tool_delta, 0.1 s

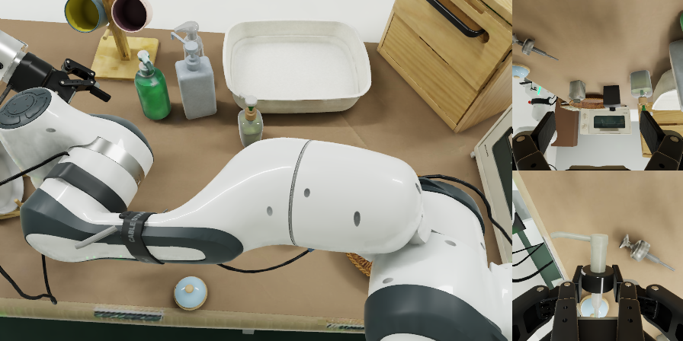R -236 737 291, 6 100 -8, 35 5 94, 35. L -278 670 520, 78 61 -17, 20 1 98, 87. Camera 851, 3 86 52, 100 -4 0

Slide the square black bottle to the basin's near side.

R484494454513508490466 L500500500500500500501
